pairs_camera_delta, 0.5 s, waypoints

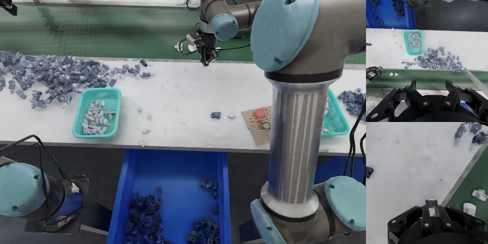R 95 -260 971, 0 51 86, -53 -73 43, 18. L -449 -267 539, 1 4 100, -100 -2 1, 88. Camera 750, -1 -51 -86

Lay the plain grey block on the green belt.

R: position x=+113 y=-94 z=+67 rotation rx=-0.3 ry=-11.5 rz=-19.5 grip=-18 | L: grip=+1
